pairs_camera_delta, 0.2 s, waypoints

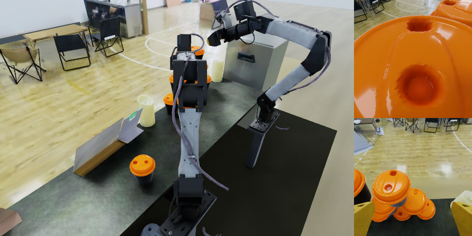R 184 -383 1032, -66 0 75, 67 -45 59, 93. L 32 -259 1029, 2 -17 98, 100 2 -2, 70. Camera 663, 0 -79 -61

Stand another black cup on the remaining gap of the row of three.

R: grip=+1 | L: position x=+3 y=+3 z=+7 rotation rx=+0.4 ry=+0.2 rz=+0.0 grip=-2
